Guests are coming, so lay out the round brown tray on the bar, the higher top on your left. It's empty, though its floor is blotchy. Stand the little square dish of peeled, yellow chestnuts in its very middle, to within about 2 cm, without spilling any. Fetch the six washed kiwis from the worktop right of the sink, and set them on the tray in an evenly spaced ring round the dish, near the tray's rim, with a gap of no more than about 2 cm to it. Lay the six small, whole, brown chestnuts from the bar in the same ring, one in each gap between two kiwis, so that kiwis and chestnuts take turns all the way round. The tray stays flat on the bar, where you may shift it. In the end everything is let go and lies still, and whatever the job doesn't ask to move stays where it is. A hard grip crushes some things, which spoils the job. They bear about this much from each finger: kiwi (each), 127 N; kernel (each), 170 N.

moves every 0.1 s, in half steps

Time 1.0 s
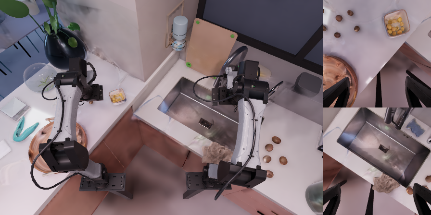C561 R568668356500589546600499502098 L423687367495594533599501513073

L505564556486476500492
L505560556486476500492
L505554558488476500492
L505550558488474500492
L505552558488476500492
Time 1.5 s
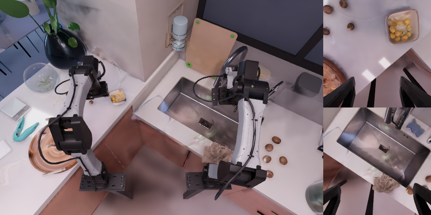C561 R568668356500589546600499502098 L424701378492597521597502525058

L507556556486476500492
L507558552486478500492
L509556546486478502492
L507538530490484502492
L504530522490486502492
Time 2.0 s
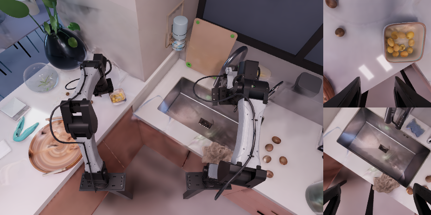C561 R568668356500589546600499502098 L426713388491599513594504534043

L502524520492488502492
L502524522492490502492
L504528514490490502495
L504522502490494502500
L504516500490494502500
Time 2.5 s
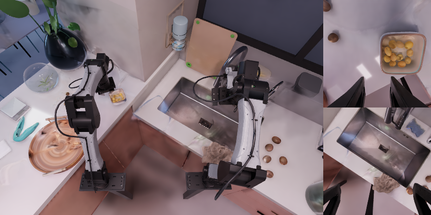C561 R568668356500589546600499502098 L426717393491599511592504538035

L502512500492494502500
L502514504492494502500
L502518502490496502500
L504518502490496502500
L504516500490496502500
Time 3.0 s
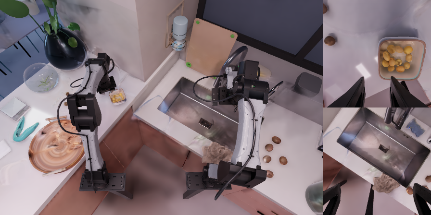C561 R568668356500589546600499502098 L426720396491599510592504540035

L504512494490496502500
L502508490492498502500
L502504488492498502500
L502504488492498502500
L502504488492498502500
L502504488492498502500
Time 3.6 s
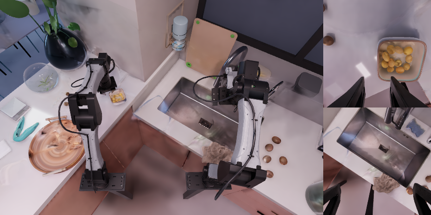C561 R568668356500589546600499502098 L427721396491599509591505541035

L500504490494498502500
L500504494
L498502496
hold
hold
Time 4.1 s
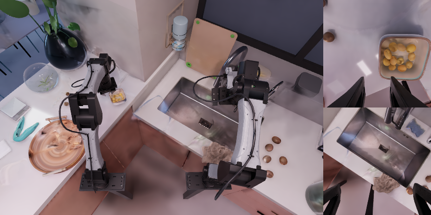C561 R568668356500589546600499502098 L427721394490599506591507541035

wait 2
L500514504
L498530506500502500500
L496548506500504500500
L496562504
L496556502
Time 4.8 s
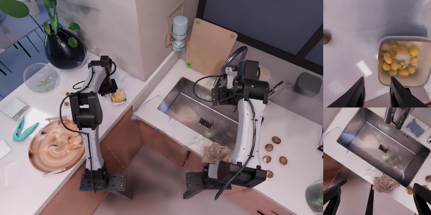C561 R568668356500589546600499502098 L427725395490599506591507541035

L494548506
L494538508502506500500
L494536506
L494530502
L494530500
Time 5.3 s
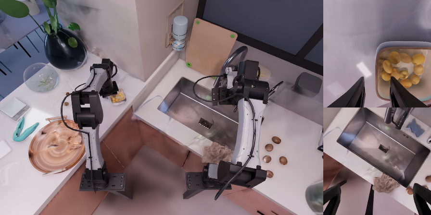C561 R568668356500589546600499502098 L427731396490599506591507540035

L494528498
L494530498
L496532496
L496532496
L496526496
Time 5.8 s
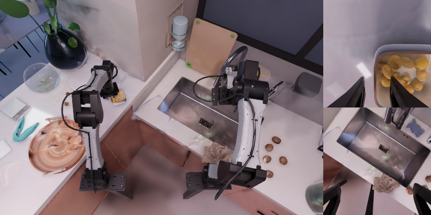C561 R568668356500589546600499502098 L427735397490599507591507540035

L494518496
L494514496500504500495
L496514494498504500495
L496512494498504500492
L496510494498504500492
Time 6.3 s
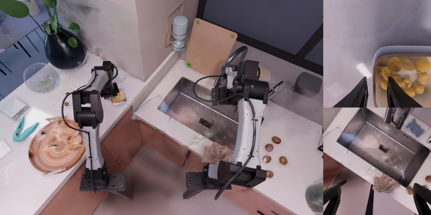C561 R568668356500589546600499502098 L427736397490599507592507540026

L496510494498502500492
L498506496500502500492
L498502500500500500492
L498498500502500500492
L498496502502500500493
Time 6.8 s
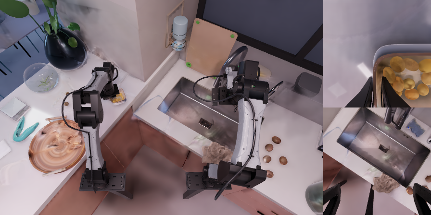C561 R568668356500589546600499502098 L427737396490599506592507538013

L498496502500498500495
L498494500500498500495
L498494500500498500495
L500494502
L500496500
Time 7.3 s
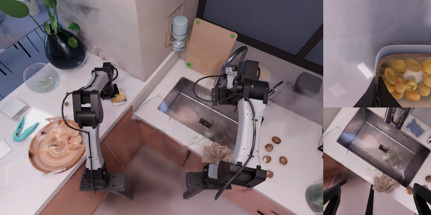C561 R568668356500589546600499502098 L426738396490599506592507538003

L500494500
L500496502500500500506
L500496502
L500496504
L500498506
